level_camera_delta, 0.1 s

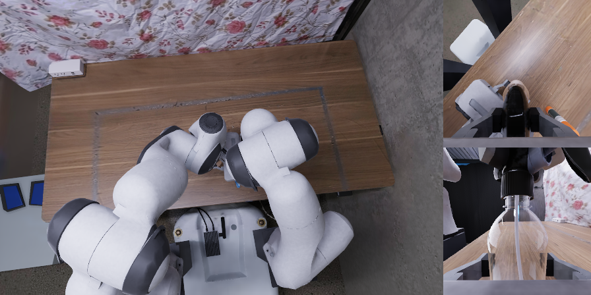R -30 1134 299, -99 14 -7, -7 0 100, 59. L -31 1028 299, -1 100 0, -73 -1 69, 31. Camera 1195, 0 96 29, 100 0 0

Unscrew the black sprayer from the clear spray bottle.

R500500500500500500495 L499492500500500499493
